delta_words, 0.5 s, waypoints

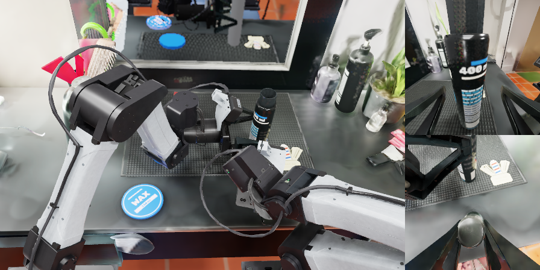R 158 651 448, 9 74 66, 99 3 -17, 36. L 155 595 575, 100 1 9, 9 -1 -100, 98. Camera 699, 4 73 68, 100 -5 0

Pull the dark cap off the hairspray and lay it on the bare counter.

R right 4 down 3 away 1 tipaway 1 cw 1 tipright 2 open 35 L left 123 up 60 near 26 tipaway 2 ccw 5 tipleft 1 open 1
